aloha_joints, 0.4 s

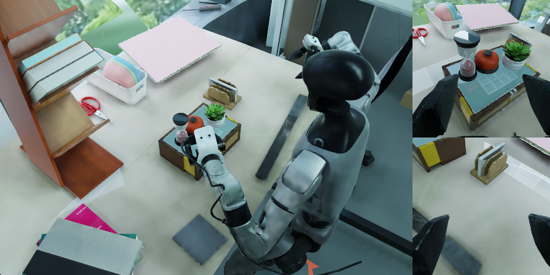R joints -7 -67 -26 36 27 3 88, 253 -351 140, 63 57 -53, 70 -71 6, 84. L joints -13 45 25 -42 -65 64 -13, 295 121 188, 74 -61 -27, -62 -78 8, 67. Camera -129 679 1012, 38 -52 -76, -81 -59 0
[-0.222, 0.789, 0.444, -0.728, -1.131, 1.118, -0.228, 0.80, -0.125, -1.177, -0.458, 0.636, 0.463, 0.056, 1.534, 1.00]

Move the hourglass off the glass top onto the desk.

[-0.648, 0.716, 0.213, -0.614, -1.636, 1.323, 0.760, 0.78, -0.125, -1.177, -0.458, 0.636, 0.463, 0.056, 1.534, 1.00]
